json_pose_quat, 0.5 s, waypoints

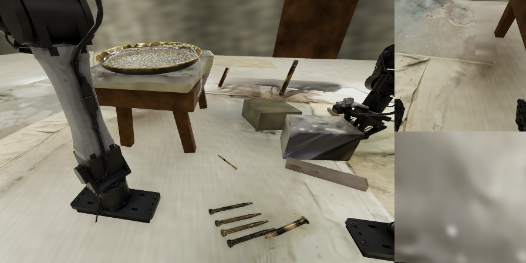R 349 -379 74, -9 22 -97, 100 -1 -9, 66. L 274 586 312, 83 1 -56, 0 -100 -1, 94. Camera -254 80 385, 85 12 -51, 15 -99 1
{"right": {"position": [0.349, -0.379, 0.074], "rotation": [0.110, -0.711, -0.693, -0.046], "gripper": 0.066}, "left": {"position": [0.274, 0.586, 0.312], "rotation": [0.005, -0.884, 0.002, -0.468], "gripper": 0.094}}

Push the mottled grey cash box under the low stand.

{"right": {"position": [0.344, -0.269, 0.088], "rotation": [0.231, -0.721, -0.638, -0.140], "gripper": 0.064}, "left": {"position": [0.274, 0.585, 0.313]}}
